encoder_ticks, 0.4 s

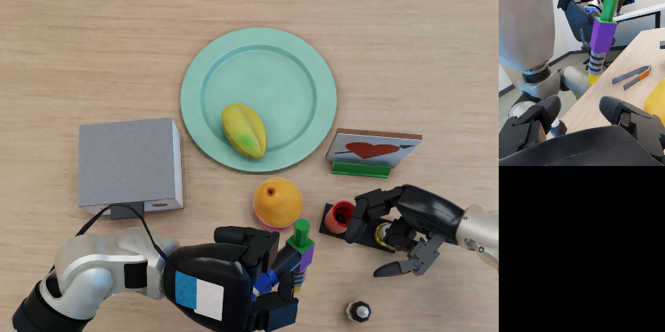R joints -43 -65 65 19 51 -18 27, 202 -124 111, -57 80 -18, 81 52 -26, 43, tips -9 53 135, -11 106 129, -46 39 61. L joints -31 38 -18 -22 96 -54 48, 180 -10 187, 36 -65 -67, -64 -69 33, 23, tips 2 69 124, 3 99 130, 44 45 57. Camera 145 10 728, 27 1 -96, -1 -100 -2
1561,1304,2788,2262,2623,1845,2353,43,-9,53,135,-11,106,129,-46,39,61,1696,2478,1838,1801,3139,1434,2598,23,2,69,124,3,99,130,44,45,57

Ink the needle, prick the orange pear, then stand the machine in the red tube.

1413,1437,2767,2282,2761,2100,2520,41,-9,54,135,-11,105,129,-46,39,61,1691,2479,1827,1802,3140,1444,2596,1,2,69,124,3,100,130,44,45,57
